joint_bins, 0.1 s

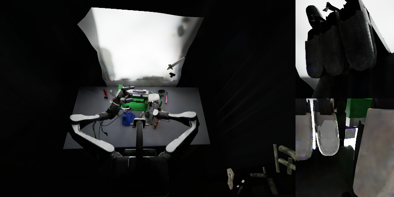R joints -36 -77 65 -112 -54 64, 502 -74 67, 21 63 -75, -98 12 -17, 29, tips 39 102 69, 43 47 74, 26 76 4, 40 74 -8, 53 73 -26. L joints 39 -61 59 -25 -53 -16, 454 62 308, 7 -63 78, 99 -4 -12, 89, tips 30 -132 73, 32 -18 78, 20 -73 12, 33 -72 -2, 47 -71 -16. Camera -172 -18 1301, 51 -3 -86, -1 -100 2

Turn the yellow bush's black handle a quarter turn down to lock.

137 134 127 145 141 115 94 128 128 128 128 128 128 128 128 128 128 128 128 128 128 128 128 128 128 128 128 128 255 128 128 128 128 128 128 128 128 128 128 128 128 128 128 128
